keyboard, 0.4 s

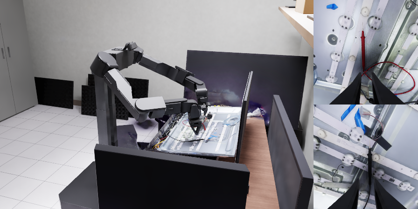R 236 749 1569, 16 99 0, 7 -1 -100, 23. L 302 733 1761, 9 99 -9, -100 9 3, 17. Base. Camera 875, 0 34 94, 100 0 0

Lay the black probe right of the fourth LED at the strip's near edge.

R> d7 f15 s8 k2 q1 j2 x1 L> d5 r20 w17 k2 z7 B 0 0 0.1
